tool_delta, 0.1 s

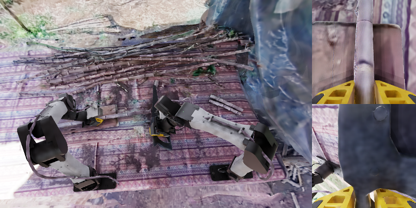R -5 755 184, -54 82 -22, 84 54 -3, 19. L -300 838 287, 66 74 12, 20 -2 -98, 18. Camera 872, 0 91 41, 100 0 0

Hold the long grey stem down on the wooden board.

R502526478482512489481 L500500500500500500482
